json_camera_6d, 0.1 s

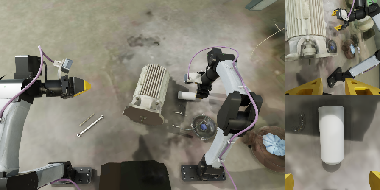R 285 -33 884, -22 42 88, 11 -89 45, 73. L -203 -30 615, 86 -7 51, 49 -18 -85, 19. Camera 886, 1 -45 -89
{"right": {"position": [0.285, -0.033, 0.884], "rotation": [-0.970, -0.193, -0.146, 0.108, -0.885, 0.452], "gripper": 0.073}, "left": {"position": [-0.203, -0.030, 0.615], "rotation": [-0.149, -0.982, 0.120, 0.494, -0.179, -0.851], "gripper": 0.019}}

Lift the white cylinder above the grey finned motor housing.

{"right": {"position": [0.288, -0.017, 0.920], "rotation": [-0.972, -0.190, -0.138, 0.108, -0.883, 0.456], "gripper": 0.074}, "left": {"position": [-0.203, -0.030, 0.615], "rotation": [-0.149, -0.982, 0.118, 0.493, -0.177, -0.852], "gripper": 0.019}}
